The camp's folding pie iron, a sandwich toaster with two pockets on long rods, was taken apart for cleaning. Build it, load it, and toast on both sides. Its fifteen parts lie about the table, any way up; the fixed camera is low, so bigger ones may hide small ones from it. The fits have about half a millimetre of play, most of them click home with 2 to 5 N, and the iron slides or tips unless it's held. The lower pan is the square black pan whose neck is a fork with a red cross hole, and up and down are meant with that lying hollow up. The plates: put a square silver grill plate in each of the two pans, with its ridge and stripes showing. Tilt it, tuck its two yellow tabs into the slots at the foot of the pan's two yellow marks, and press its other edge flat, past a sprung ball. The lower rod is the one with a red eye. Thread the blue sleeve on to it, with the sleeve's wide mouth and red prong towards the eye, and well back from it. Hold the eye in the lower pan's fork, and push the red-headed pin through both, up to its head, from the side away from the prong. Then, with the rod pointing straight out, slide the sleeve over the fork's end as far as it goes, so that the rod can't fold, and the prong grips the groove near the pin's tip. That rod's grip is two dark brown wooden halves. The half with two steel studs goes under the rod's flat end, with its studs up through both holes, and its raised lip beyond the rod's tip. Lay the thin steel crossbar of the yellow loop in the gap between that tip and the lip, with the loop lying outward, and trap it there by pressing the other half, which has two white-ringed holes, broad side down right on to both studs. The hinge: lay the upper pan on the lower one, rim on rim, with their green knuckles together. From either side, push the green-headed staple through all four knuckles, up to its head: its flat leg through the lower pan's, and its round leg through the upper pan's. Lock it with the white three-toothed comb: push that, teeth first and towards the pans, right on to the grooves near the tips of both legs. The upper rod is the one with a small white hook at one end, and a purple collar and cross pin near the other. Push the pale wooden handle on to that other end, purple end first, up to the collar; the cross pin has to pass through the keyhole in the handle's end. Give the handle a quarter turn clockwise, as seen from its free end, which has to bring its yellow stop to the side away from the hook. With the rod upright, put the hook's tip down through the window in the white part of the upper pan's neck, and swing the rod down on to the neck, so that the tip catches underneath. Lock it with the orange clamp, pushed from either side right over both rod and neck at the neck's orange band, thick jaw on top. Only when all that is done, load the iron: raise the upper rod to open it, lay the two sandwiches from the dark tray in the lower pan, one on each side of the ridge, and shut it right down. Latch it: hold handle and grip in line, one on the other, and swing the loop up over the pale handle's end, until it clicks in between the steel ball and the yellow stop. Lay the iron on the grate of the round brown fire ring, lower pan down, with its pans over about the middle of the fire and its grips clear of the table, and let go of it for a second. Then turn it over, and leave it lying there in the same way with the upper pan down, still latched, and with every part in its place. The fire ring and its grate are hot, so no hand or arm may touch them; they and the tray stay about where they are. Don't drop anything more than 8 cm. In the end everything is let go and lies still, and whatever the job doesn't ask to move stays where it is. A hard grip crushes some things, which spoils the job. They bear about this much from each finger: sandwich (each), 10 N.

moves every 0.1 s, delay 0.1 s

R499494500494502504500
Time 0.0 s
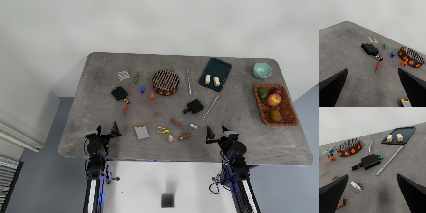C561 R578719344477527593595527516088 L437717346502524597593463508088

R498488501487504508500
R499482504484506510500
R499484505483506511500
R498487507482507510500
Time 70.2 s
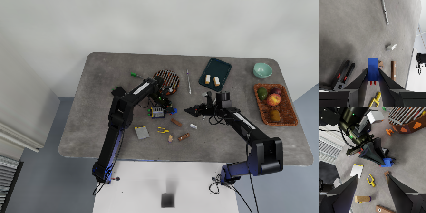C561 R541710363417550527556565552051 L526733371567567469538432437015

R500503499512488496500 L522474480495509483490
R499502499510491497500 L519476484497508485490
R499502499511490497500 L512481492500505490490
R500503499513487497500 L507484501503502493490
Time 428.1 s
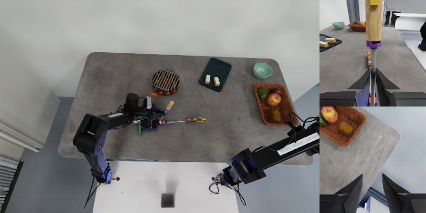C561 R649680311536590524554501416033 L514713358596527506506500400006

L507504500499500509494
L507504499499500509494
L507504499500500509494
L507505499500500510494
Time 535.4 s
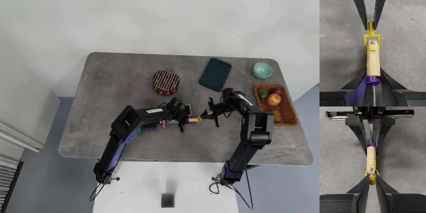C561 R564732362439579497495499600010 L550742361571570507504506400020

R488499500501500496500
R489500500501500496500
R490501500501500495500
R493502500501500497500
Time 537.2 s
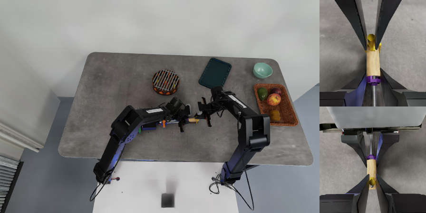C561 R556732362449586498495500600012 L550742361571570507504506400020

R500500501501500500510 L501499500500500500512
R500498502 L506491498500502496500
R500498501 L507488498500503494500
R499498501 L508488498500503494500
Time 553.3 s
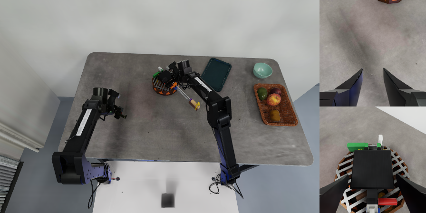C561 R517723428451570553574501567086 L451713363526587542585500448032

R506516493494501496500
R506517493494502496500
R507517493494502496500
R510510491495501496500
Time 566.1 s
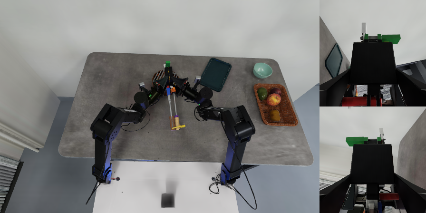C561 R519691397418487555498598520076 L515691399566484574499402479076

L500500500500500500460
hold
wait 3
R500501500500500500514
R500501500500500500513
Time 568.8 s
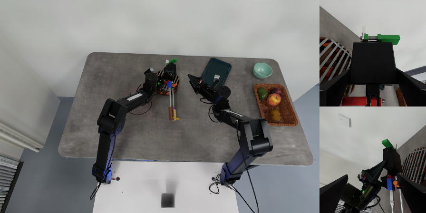C561 R544687398431500573529592527088 L519705421557527578559421484076

R534536498490510477500 L507482516509504518490
R535537493488508477500 L503485514507504519490
R535537490487507477500 L502485514507505518490
R534537484487506477500 L501483512507506518490
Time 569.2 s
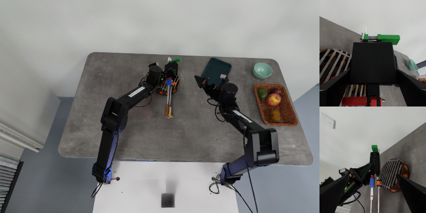C561 R556690398444518581555581520088 L521707426553540575577440478076

R535537480486505477500 L499482512507506517490
R534537475485503477500 L497482510507507517490
R533537472484502477500 L497483509506507517490
R520533478486501485500 L499481506506505510490
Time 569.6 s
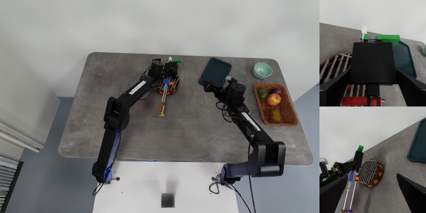C561 R570693393458536583576564511088 L519709429547553571587461471076

R508528485488500493500 L499482504506506510490
R500525490490499499500 L498482504505507513490
R499522492491499500500 L495482504505509516490
R499521492492499500500 L493484502504509517490
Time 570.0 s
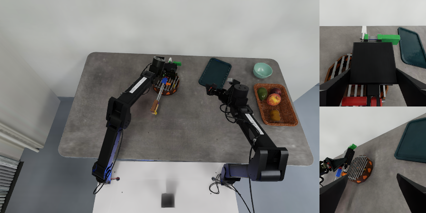C561 R574695390463543582582557507088 L518710429542562566590477464076

R499521492492499500500 L492492501502510516490
R499518494493499500500 L492498499500510516490
R500511496495500500500 L495505499500508511490
R500505498 L498507500500505507490
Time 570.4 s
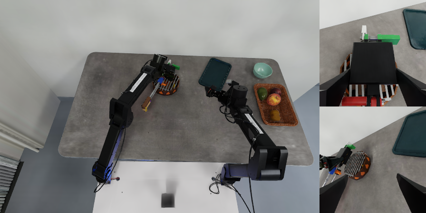C561 R574700389463548579582557504088 L514712428535572559588496453076

R500502499 L501503502501503503490
L502497504503502501490
L503492505504501499490
L504490506505501498490
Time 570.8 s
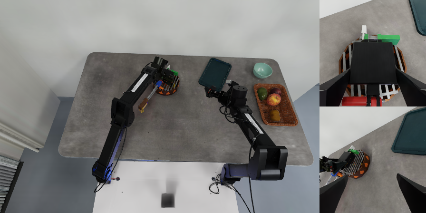C561 R574700389463549579582557503088 L513720426531578554587500450076

L504492506505501497490
L504493505504501497490
L504490506505500497490
L504487507506500497490
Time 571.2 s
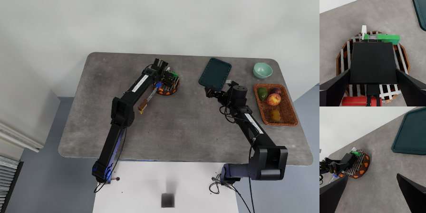C561 R574700389463549579582557503088 L512724426531579554586500450076

L504487506505500497490
L504483506505501497490
L504482505505501497490
L504482505505500497490
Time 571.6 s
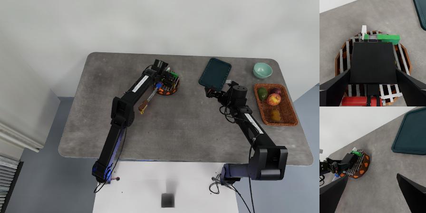C561 R574700389463549579582557503088 L513725427531578554586501450076

L504482505505500497490
L503482504504500497490
L503483504504501497490
L503485504504500498490
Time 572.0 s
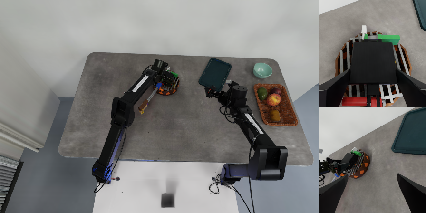C561 R574700388463549579582557503088 L513724427531577555586501450076

L503489503503500498490
L501494502
hold
hold
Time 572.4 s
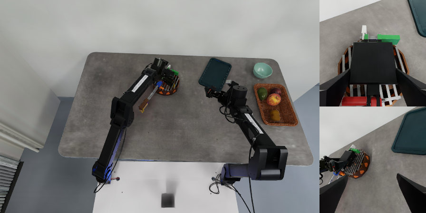C561 R574700388463549579582557503088 L513721428533575557586501450076

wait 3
L501505499498500500490
L502510499
L502513500497500501490
L502517500496500501490
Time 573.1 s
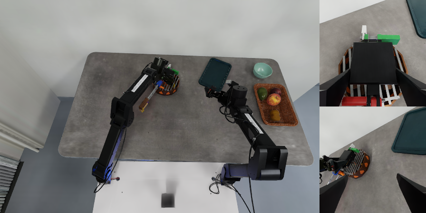C561 R574700388463549579582557503088 L514720428533575557586501449076

L502518499496500501490
L501517498497500501490
L501515499
L501514499
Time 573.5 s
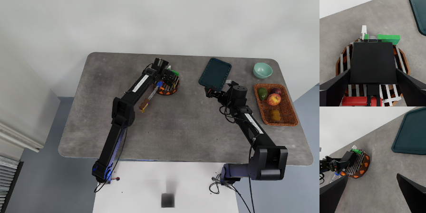C561 R574700388463549579582557503088 L514723428533576556586500449076

L501514499
L501511500
L501507500
L501508499
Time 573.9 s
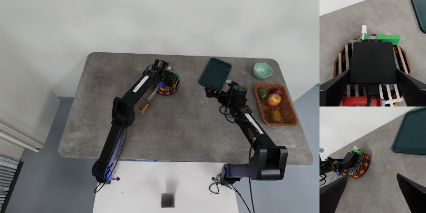C561 R574700388463549579582557503088 L514725428533577555586500449076

L501508499
L501508499
L501508499
L500507499
L500507499
L500506499
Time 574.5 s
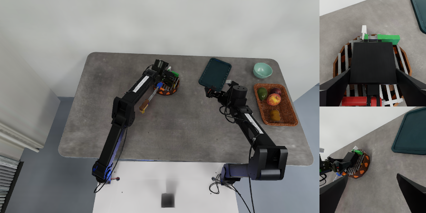C561 R574700388463549579582557503088 L514725428533576556586500449076

L500505499
L499505499
L499504499
L499504498
L499503498
L499503499
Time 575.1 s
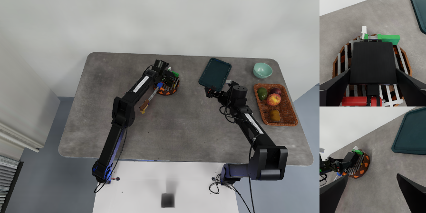C561 R574700388463549579582557503088 L514725428533576556586500449076

L499503498
L499503498
L499503498
L499503498
L499503498
L499502499
L499502499
L499502498
L499502499
L500502499
L499502499
L499502499
L499502499
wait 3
L500501500500500500514
L500500500
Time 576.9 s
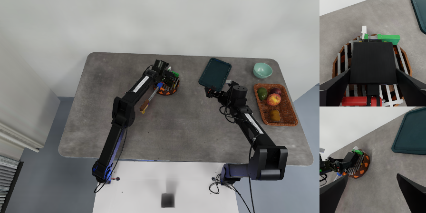C561 R574700388463549579582557503088 L514726428533576556586500449076

L500500500500500500511
L501498502
L501497503
L501497503
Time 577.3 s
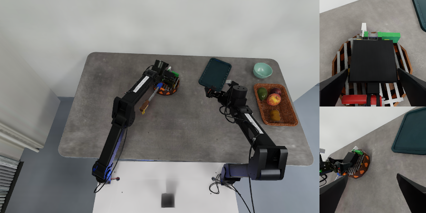C561 R574700388463549579582557503088 L514726428532577555586500449086

L501499502
L498494497
L495489492
L493482489
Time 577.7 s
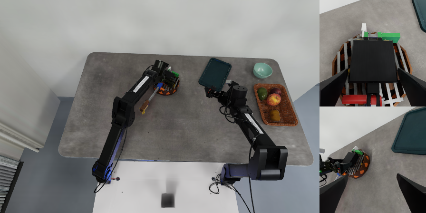C561 R574700388463549579582557503088 L514726427532577555586500449086

L493476490
L495483495
L498492498
L498497500
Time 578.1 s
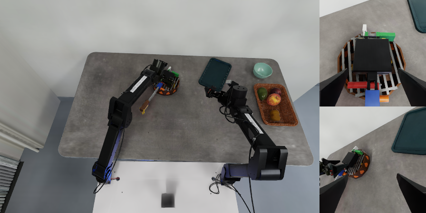C561 R574700388463549579582557503088 L512721424533577555586500449086

L498496501
L499494501
L499494501
L499495501
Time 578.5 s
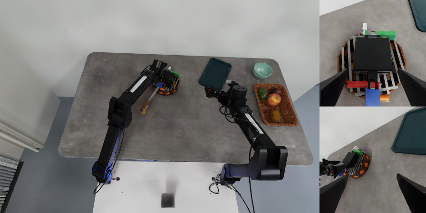C561 R574700388463549579582557503088 L512721424533577555586500449086

L500497501
hold
hold
hold
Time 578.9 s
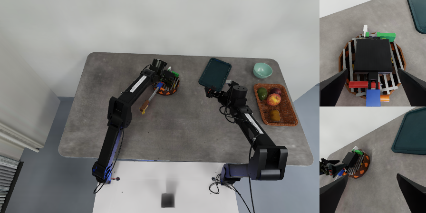C561 R574700388463549579582557503088 L511720424533576556586500449086

hold
L498493498
L495486496
L490481492
L486480489
L480484482
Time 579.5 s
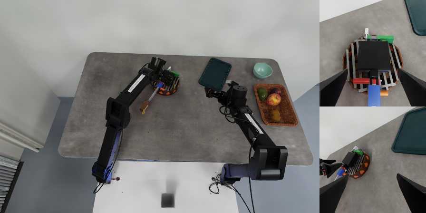C561 R574700388463549579582557503088 L509714422533576556586500450086

L478488478
L481489482
L486491486
L488496487
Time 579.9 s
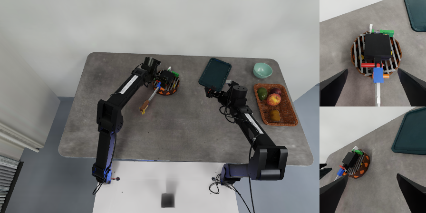C561 R574700388463549579582557503088 L502708415533576556587500450086

L490498488
L492498490
L494498492
L494498494
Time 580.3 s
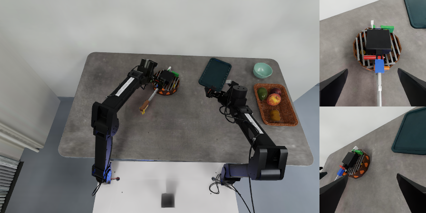C561 R574700388463549579582557503088 L498707411533576556586500450086

L494498494
L494499494
L495499494
L496499496
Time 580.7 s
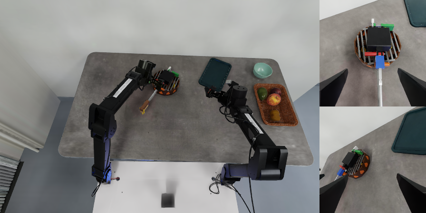C561 R574700388463549579582557503088 L496706408533576556586499450086

L498500498
hold
hold
hold
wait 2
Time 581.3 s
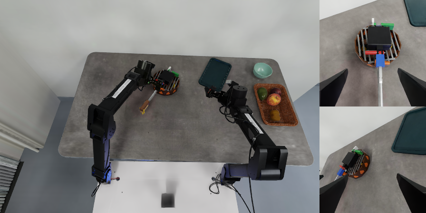C561 R574700388463549579582557503088 L496706408533576556586500450086

hold
hold
hold
hold
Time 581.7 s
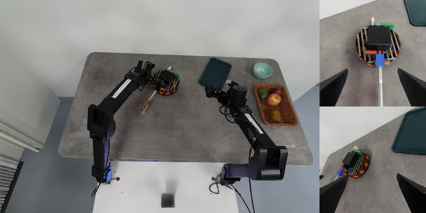C561 R574700388463549579582557503088 L496706408533576556586500450086

hold
hold
hold
hold
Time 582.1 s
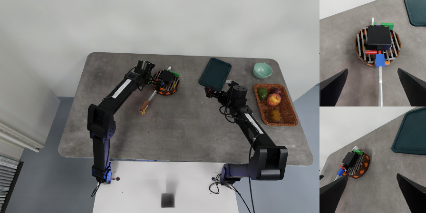C561 R574700388463549579582557503088 L496706408533576556586500450086

hold
hold
hold
hold
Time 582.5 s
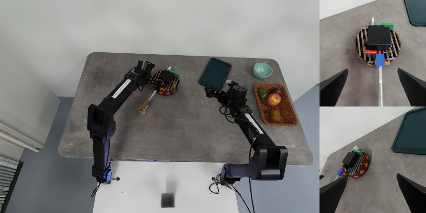C561 R574700388463549579582557503088 L496706408533576556586500450086

done
